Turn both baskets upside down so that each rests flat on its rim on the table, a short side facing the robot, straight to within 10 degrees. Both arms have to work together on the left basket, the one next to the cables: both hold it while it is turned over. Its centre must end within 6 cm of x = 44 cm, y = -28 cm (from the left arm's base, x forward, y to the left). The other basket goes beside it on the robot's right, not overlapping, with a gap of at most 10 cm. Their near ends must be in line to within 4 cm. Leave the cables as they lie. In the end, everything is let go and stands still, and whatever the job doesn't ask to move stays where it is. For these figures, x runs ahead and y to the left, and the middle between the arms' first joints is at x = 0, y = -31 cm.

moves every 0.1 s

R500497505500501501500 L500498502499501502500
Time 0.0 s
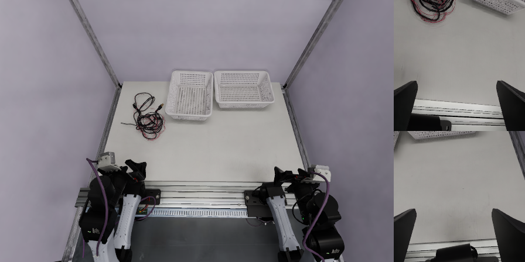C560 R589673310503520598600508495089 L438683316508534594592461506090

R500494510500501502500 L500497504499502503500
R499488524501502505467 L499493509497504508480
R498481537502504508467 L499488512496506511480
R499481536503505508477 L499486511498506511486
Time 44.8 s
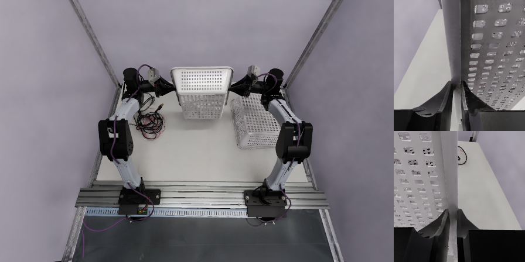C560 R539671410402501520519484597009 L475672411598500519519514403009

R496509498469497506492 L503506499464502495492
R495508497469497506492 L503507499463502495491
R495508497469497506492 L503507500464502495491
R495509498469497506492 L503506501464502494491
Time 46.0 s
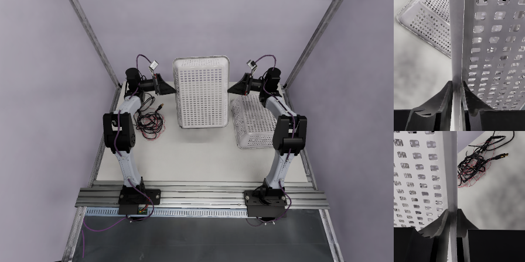C560 R539676411402500519515564576009 L474678412598500520515433428009

R495514501469500506493 L505506507467497494491
R495514501470500506493 L505506508467497493491
R494514502470500506493 L505507509468497493491
R494514502471500506493 L504507509468496493492
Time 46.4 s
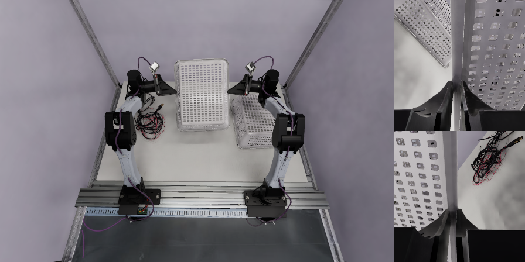C560 R540679412402500519511583554008 L475681413598500521511414450009

R493515502471500506493 L504509510468496493492
R493516501471500506493 L504509510468496493492
R493516501472500506493 L504511510469496493492
R493516500473500505493 L505512510470497494492
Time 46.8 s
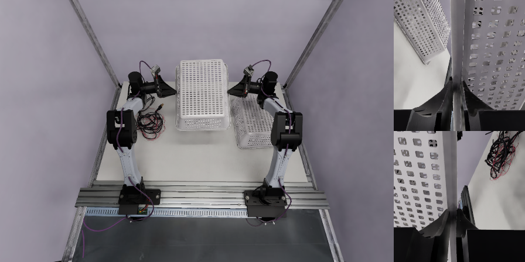C560 R540681413402500520507594533008 L474683414598500522507405471009

R493516500478500504493 L505511509475497495492
R493518499479500504493 L504511508478497496492
R493519499480500504493 L504510508480497496492
R493519498482499503493 L505509508483497496492
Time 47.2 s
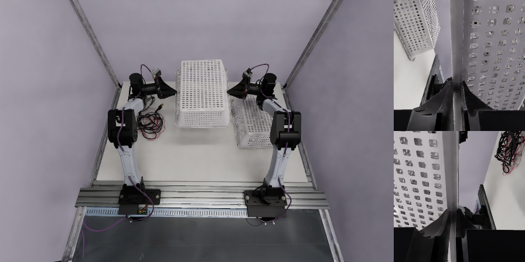C560 R540683414402500521503599511008 L474685415597500522502400491008

R493518498485499503493 L505510507486497497492
R493516497488499502493 L505509506490497498492
R493514496491499502493 L505508505492497499492
R493513495493499501493 L505508504494498499492
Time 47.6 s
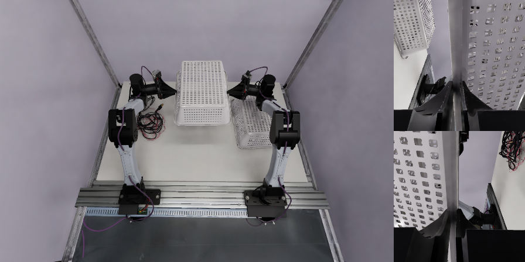C560 R540684414402500521501600503008 L474685416597500523500400498008

R493513495494499501493 L505509504496498499493
R493512495495499500493 L505509504496498500493
R493512495496499500493 L505509504497498500493
R493513496496499500493 L505510504497498500493
